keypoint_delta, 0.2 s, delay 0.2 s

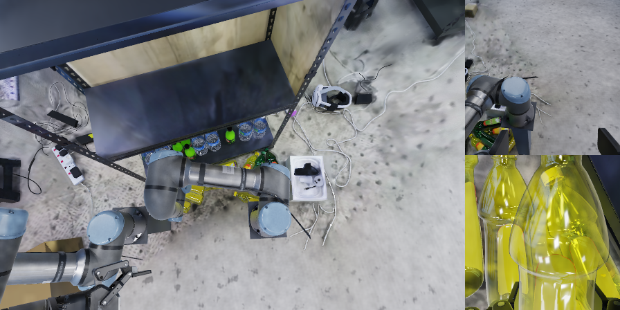R -304 1543 209, 26 96 10, 28 -17 95, 67. L -163 539 -147, 77 64 7, 14 -6 -99, 87. Camera 1677, 0 97 26, 100 0 0

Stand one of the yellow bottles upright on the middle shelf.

R544349484494496549477507472 L500500500500500500500500500
